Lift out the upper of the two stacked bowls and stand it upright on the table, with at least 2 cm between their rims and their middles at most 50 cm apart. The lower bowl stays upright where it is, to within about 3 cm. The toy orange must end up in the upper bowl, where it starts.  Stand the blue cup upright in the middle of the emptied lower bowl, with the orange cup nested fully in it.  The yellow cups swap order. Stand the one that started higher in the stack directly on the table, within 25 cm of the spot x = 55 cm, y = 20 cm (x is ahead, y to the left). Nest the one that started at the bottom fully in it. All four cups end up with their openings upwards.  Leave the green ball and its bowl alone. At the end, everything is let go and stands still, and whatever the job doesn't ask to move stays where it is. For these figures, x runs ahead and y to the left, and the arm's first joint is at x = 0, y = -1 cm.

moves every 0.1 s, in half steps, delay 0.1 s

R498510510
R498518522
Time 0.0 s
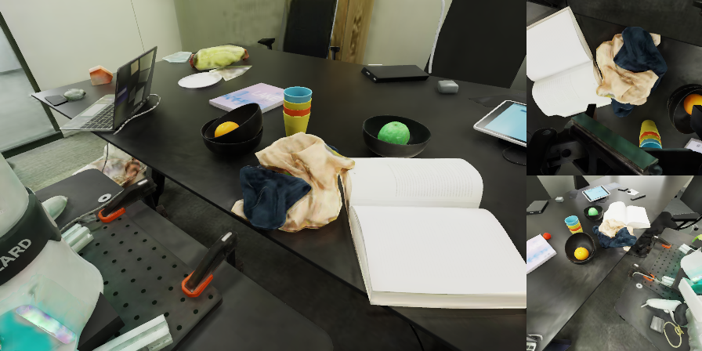C536 R494487343518598510411512543089e401429248

R495536542498498498500
R493548562
R489560576496498498500
R487566584
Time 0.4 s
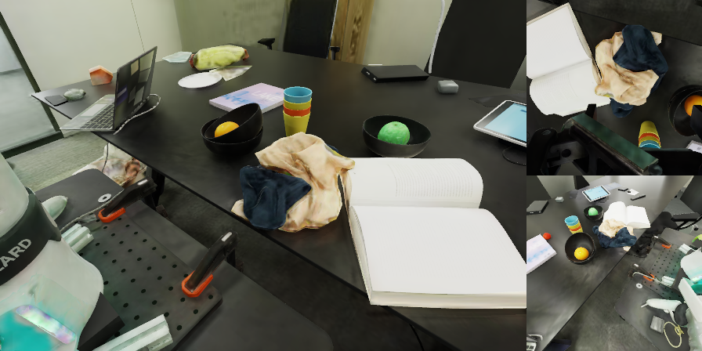C536 R494492348520598509410514541089e403427251

R489562580498500500500
R489562582498500500460
R489564584498500500460
R487566586498498500460
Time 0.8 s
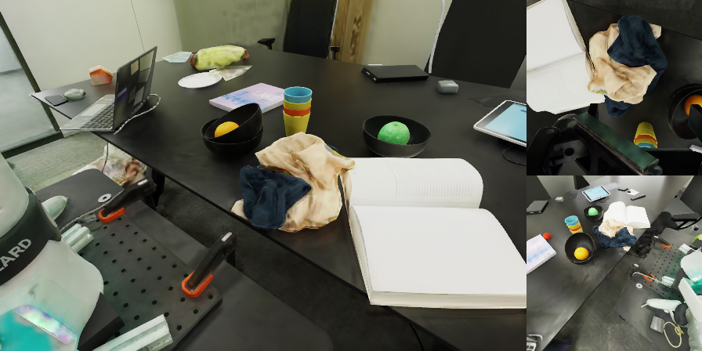C536 R493501358521597507410517540076e408421258

R489550566498500500464
R489550568498500500473
R489550572500500500482
R489554582500500500491
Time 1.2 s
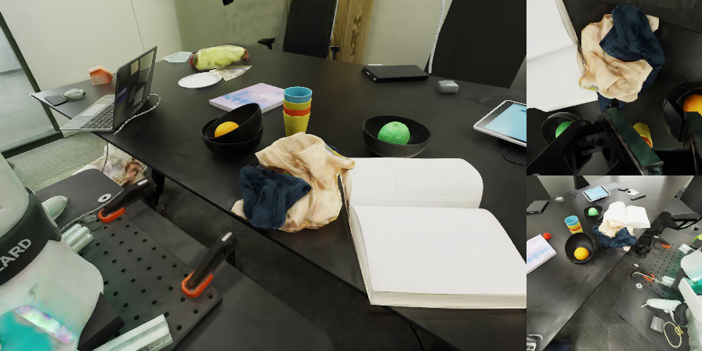C536 R491509366522597506409518538044e413417265

R491542566
R493546570498500500500
R495548574498500498500
R495554584496500496500
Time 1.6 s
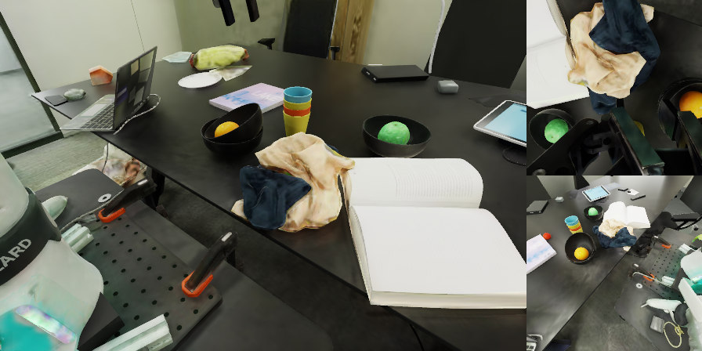C536 R490516374522597505409519537040e418413274

R499542568
R499546570
R503548574496500498500
R503556582496500496500
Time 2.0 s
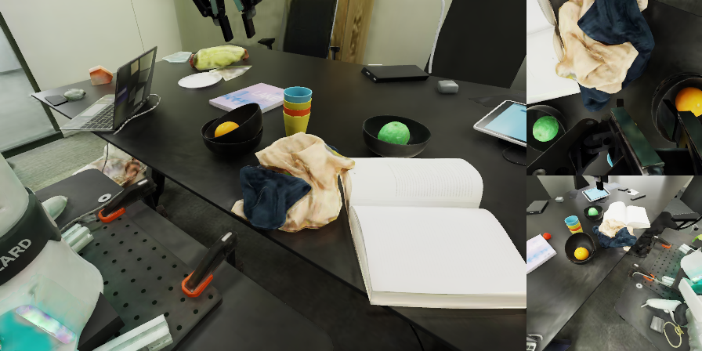C536 R488524383523597504409520536040e424411284

R505544568
R505548572498500496500
R505552576498500496500
R503556582498498496500
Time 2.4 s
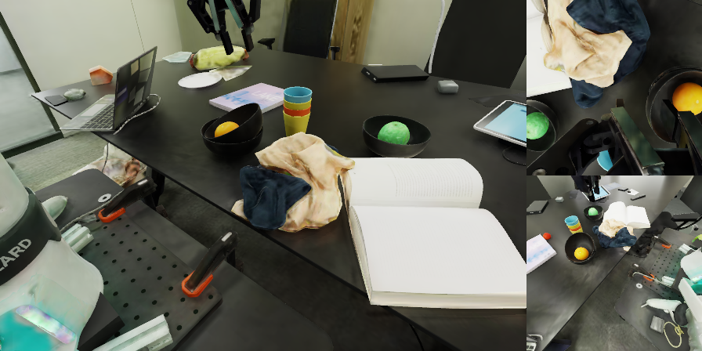C536 R487531391524597502409522534040e431410294

R503546568
R505550572498500498500
R505554576498500496500
R505560584498500496500
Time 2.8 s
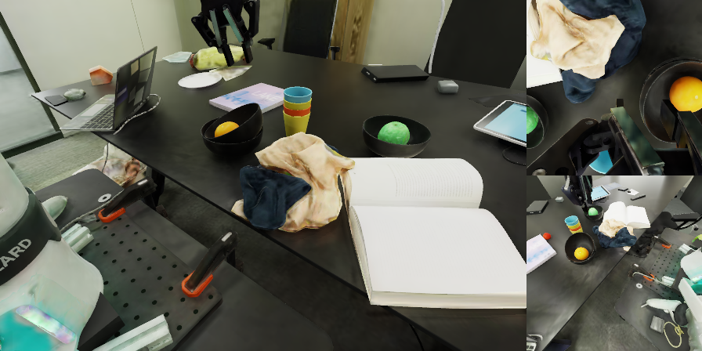C536 R486538400525597501408524532040e437412305

R503548568
R507558566498500498500
R511564560
R511568560
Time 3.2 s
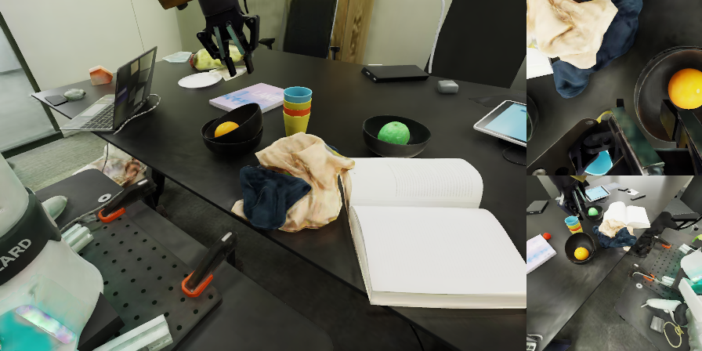C536 R486546407526596499408525530040e445415315

R507554548
R509550540
R513542532
R514536526
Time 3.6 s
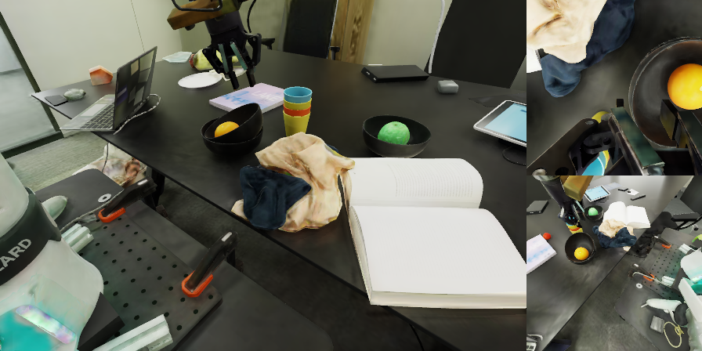C536 R486555412526597499408525530040e451419322

R514532522
R512526520
R512522520
R512520518
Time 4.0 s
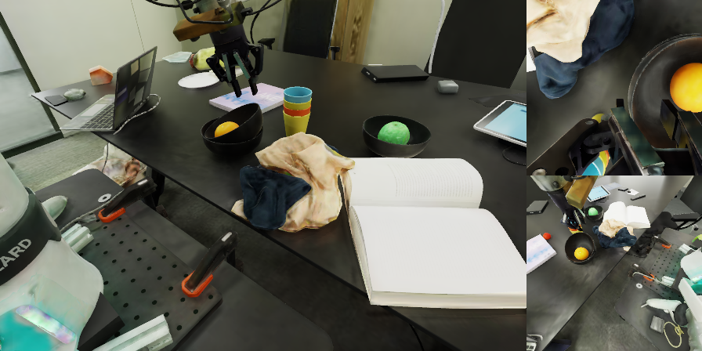C536 R487560413526597498408525530040e453421326

R512518516
R512518514
R512518514
R510512514
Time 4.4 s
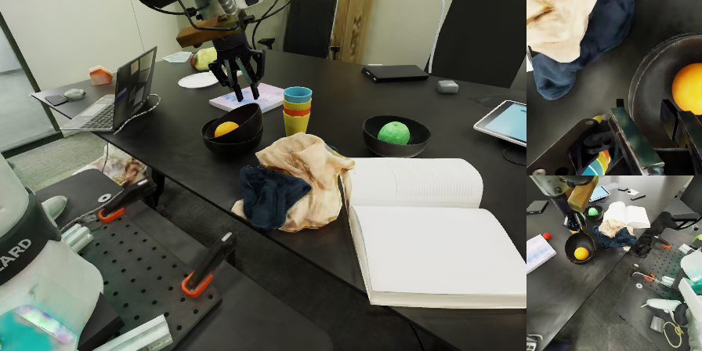C536 R488563413526597498408525530040e455423328

R508506514
R508502514
R506498514
R506498512
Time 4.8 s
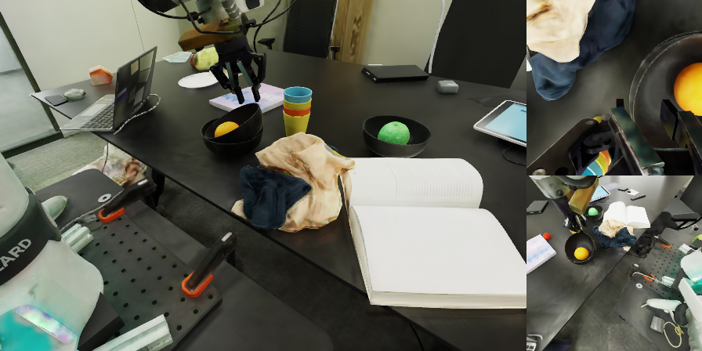C536 R489564414526597499408525530040e455423329

R504500508
R504500508
R504500506
R504500506
R506500506
R506500506
R504500506
R504500506
R504500506
R504500506
R504500506
R504500506
R502500506
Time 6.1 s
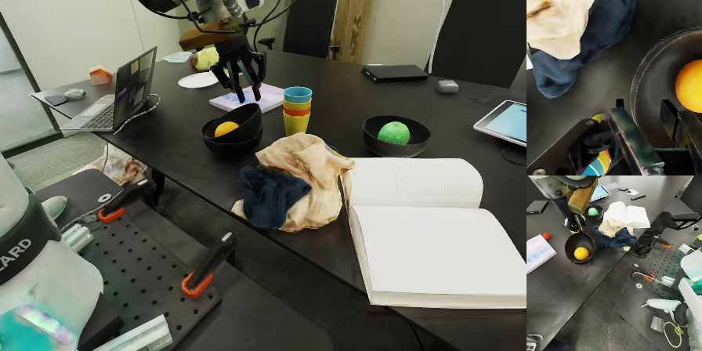C536 R489564415527596499408526531040e455424329

hold
hold
hold
hold
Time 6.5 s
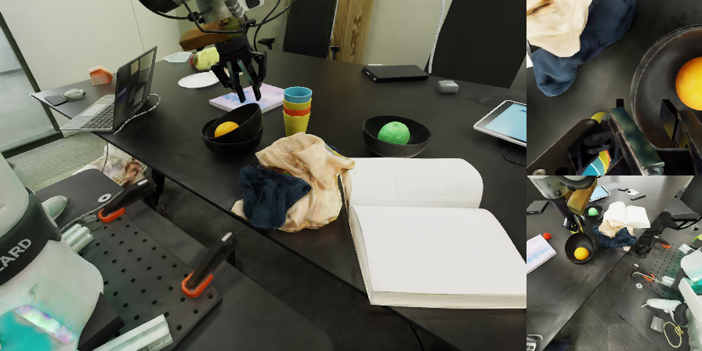C536 R489564415527596499409526531040e455424330

hold
R504512500
R508524502
R512540502
R514550506
R516556508
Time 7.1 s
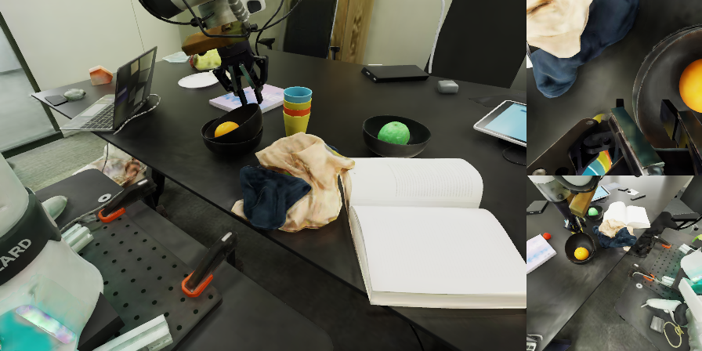C536 R490567415528596499409526531040e457425331

R516556510500500502500
R514552510
R514548510
R510532510
